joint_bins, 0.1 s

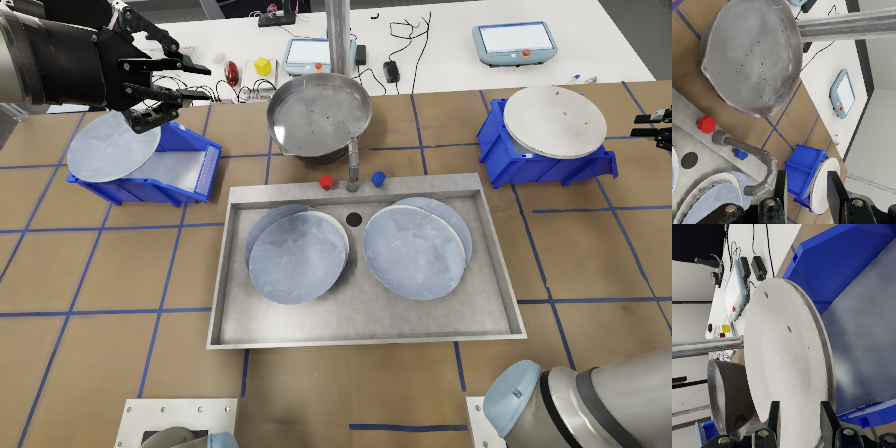R joints 36 -57 79 -83 -34 -34, 645 -652 210, 50 71 -50, -29 -40 -87, 31. L joints -76 -79 -107 -52 45 -45, 560 187 441, 53 -60 -60, 46 -39 80, 30. Camera 227 -10 687, 41 4 -91, -2 -100 -6

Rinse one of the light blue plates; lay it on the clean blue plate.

128 128 128 128 128 128 89 131 130 132 116 131 135 91
